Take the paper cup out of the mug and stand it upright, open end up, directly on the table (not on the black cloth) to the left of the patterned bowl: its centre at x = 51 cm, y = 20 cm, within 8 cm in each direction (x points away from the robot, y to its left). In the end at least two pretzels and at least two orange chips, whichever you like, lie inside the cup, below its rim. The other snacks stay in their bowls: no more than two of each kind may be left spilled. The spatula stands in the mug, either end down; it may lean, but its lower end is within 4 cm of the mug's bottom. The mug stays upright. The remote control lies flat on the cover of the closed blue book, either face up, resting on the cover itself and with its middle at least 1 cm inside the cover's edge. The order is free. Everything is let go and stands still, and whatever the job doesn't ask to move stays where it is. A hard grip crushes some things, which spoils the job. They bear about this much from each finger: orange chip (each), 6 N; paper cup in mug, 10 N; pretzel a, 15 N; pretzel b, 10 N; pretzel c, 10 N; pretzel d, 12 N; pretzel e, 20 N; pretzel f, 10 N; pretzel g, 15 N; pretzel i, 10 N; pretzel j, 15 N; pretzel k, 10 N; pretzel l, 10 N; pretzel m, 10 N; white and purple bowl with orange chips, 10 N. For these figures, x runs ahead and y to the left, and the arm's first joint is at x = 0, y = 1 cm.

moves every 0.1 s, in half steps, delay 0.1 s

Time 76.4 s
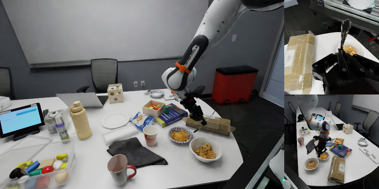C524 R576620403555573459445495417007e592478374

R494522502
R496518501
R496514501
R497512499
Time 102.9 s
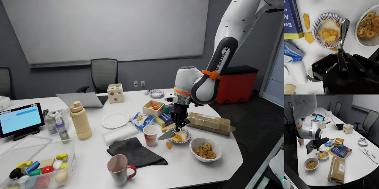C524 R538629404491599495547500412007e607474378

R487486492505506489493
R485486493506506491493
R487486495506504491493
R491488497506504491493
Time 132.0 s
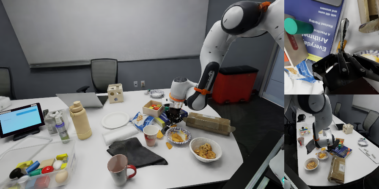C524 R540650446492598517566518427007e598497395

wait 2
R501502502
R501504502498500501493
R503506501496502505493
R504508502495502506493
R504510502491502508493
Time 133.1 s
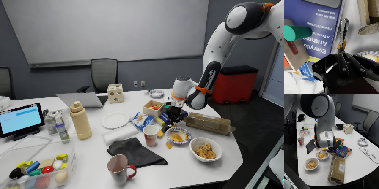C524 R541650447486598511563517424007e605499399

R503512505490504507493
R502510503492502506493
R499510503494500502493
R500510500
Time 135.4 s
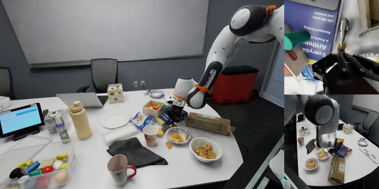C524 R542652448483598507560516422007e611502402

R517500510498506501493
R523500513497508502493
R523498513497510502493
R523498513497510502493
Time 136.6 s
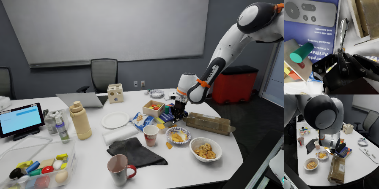C524 R547647453480598503553513416007e620501402

R505446487
R506442481499498498493
R507438475499496498493
R507434471499496496493
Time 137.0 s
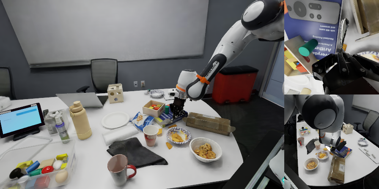C524 R544641453478598502553514416007e622498401

R506434469499494496493
R507434468501494494493
R505440465501496494493
R504446463501496494493
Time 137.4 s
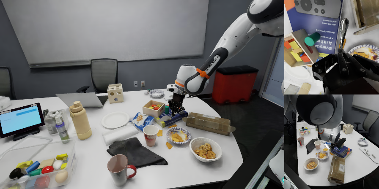C524 R542633450478598501555513418007e623494398

R501458458501496494493
R498466455503496493493
R495476450503498493493
R491482448504498492493
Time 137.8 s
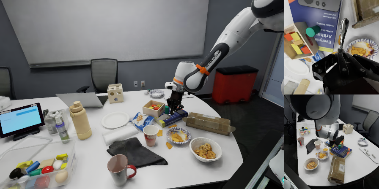C524 R539629446479598500558513420007e622490395

R485486447504500492493
R482486449505502494493
R491486462505504494493
R496486469507504495493
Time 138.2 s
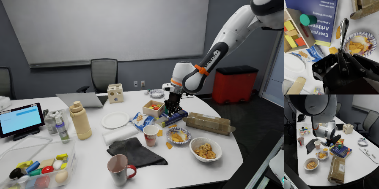C524 R534628438480598499561511421007e619488394

R499488477508504494493
R500490478508504494493
R502490482509506496493
R504490485509506496493
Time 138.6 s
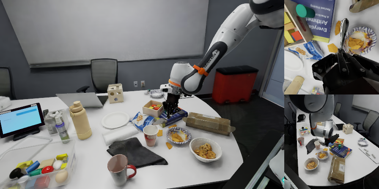C524 R531628435481598498561510421007e617487393

R505490487508504497493
R505490487508504497493
R505490489509504499493
R506490491509504499493
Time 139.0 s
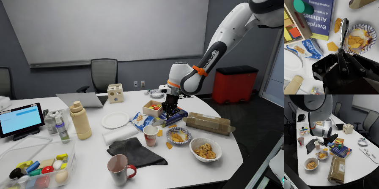C524 R530628433482598498561510422007e615487392

R506490491509504499493
R510490493508506497493
R512490497508506497493
R513490498509506499493
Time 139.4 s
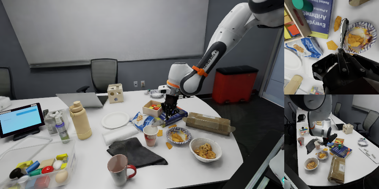C524 R529628432482598498561510422007e615486392

R514490500509506499493
R514490500509504499493
R513490501508504497493
R513490501508504497493
R513492501508504497493
R513492501508504497493
R513492501508504497493
R513492501508504497493
R513492501508504497493
R512490499509504499493
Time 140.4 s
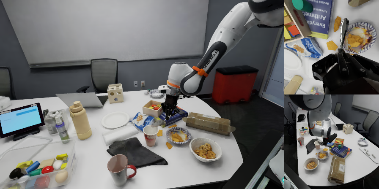C524 R530628432482598500561511422007e614485391

R509492499506504498493
R506494498
R504496499
hold
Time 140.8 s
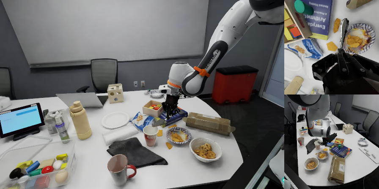C524 R530627432483599503560512421007e613484390

hold
hold
hold
hold
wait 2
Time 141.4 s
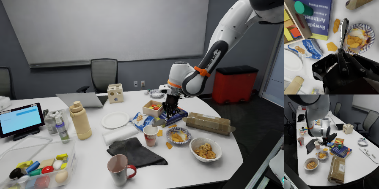C524 R531627432483599503560512421007e613483389

hold
R505498507502502499493
R512494514504504495493
R530486530508510487493
R545478544514516481493
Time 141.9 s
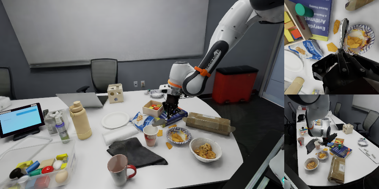C524 R532626434485599504558513420007e612482388

R560474556518522470493
R569472562521524464493
R567482558521526459493
R560492556521526456493
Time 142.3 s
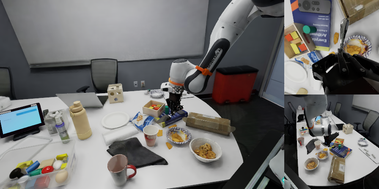C524 R542623441499599515550513415007e608479383

R552512547518524456493
R545526542518524456493
R537538536514520461493
R527550532512518465493
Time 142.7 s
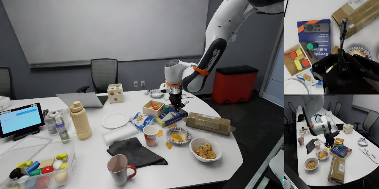C524 R550623447522594525543514411007e601479381

R515560526507512475493
R509566520502508482493
R503568515499506488493
R502562513499504491493
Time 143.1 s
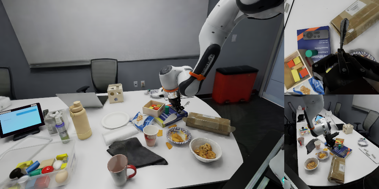C524 R552629449531591527539514409007e596483383

R500554510497502492493
R498546508497502492493
R497544507498502494493
R497540507498500494493
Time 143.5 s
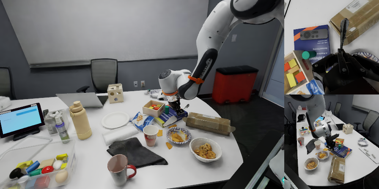C524 R552633449532591527539514409007e595486385

R499538506498500494493
R498538504497500495493
R498536504
R496536505
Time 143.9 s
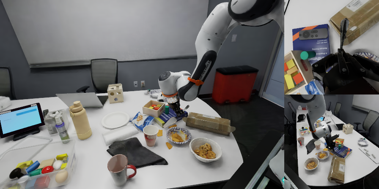C524 R552635449532591527539514409007e594487386

R496534505
R496532505
R498530504
R498528504
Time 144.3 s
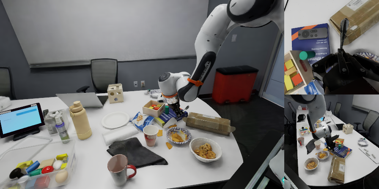C524 R552636450532591527539513409007e594488387

R498524504
R499518503
R499514503
R501512502
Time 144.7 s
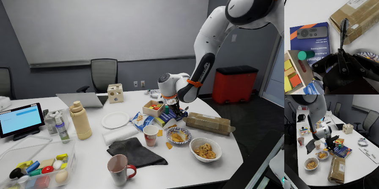C524 R552637450532591527539513409007e593489388

R501512502
R501514502
R501514502
R501514502
R501514502
R501514502
R501512502
R501508502
hold
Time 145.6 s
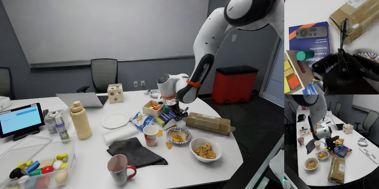C524 R552639450534591526539512409007e593490388

hold
hold
hold
R501498497
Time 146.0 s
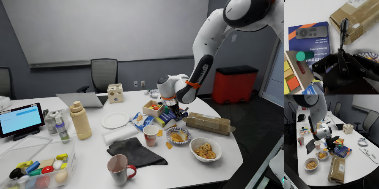C524 R552639450534590526539512409007e592491389

R501498497
R501498497
R501498497
R501498497
R501498497
R501498497
R501498497
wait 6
R502500499
R501502497
R502504496501500497493
R502506496
R501506497
R499508498
R497508499
R497508499
R497508499
R497508499
R497508499
R497508499
R498506501
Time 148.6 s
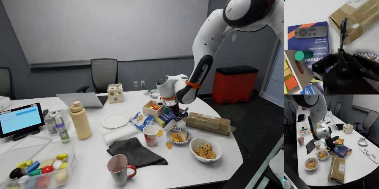C524 R552640449535590526540511409007e592491389

R499504503
R498502504
R499500506
R499500506
R499500506
R499500506
R499500506
R498500504
R498502504
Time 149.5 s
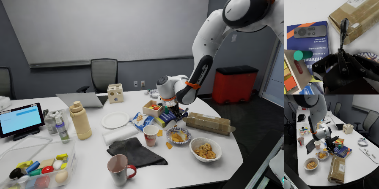C524 R552640449535590526540511409007e592492389

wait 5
R497504499
R497504499
R497506499
R496506498502500499493
R497506499
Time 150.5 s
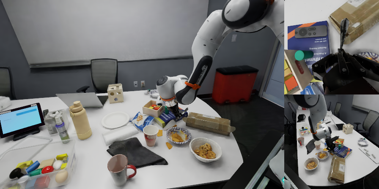C524 R551640450535590527539512409007e591492389

R498504497
R499504498
R501504497
R501504497
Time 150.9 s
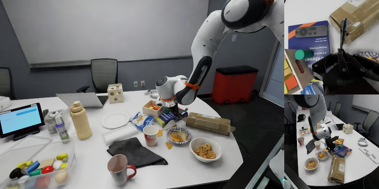C524 R551641450536589527539512409007e591492389

R501504497
R501504497
R501504497
R501504497
R501504497
R501504497
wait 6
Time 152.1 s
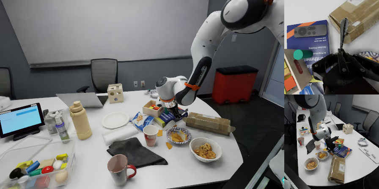C524 R551641449536589527539512409007e590493389

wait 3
R497498499501502502493
R496500498
R495502496505502504493
R494502495506502505493
R494504495507500507493
R494504492510500510493
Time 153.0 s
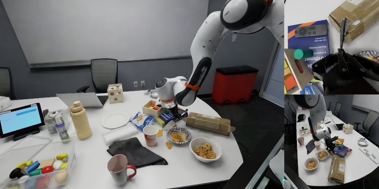C524 R550642450536589529539515409007e590493389

R497506488511500512493
R500504486512500514493
R499502484513500515493
R499498484514500517493
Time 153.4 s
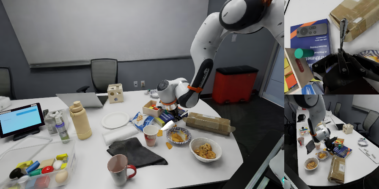C524 R550644450532588536538522410007e589493388

R498494482513500515493
R496492483511500516493
R495488482507500514493
R496486481506502513493
